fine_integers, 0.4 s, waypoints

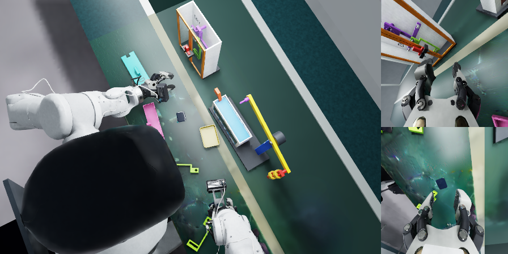R 269 -162 107, 9 24 -97, 95 -32 0, 50. L 323 385 97, 96 7 -28, -16 -66 -73, 44. Camera 187 -75 1213, 10 21 -97, 90 -45 0
26943,-16167,10666,-24200,-17341,-3171,4978,32318,38463,9659,-19882,8300,-14474,4401

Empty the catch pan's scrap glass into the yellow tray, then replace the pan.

26939,-16166,10665,-24202,-17339,-3171,4910,36184,33948,10392,-16859,10405,-14352,4379
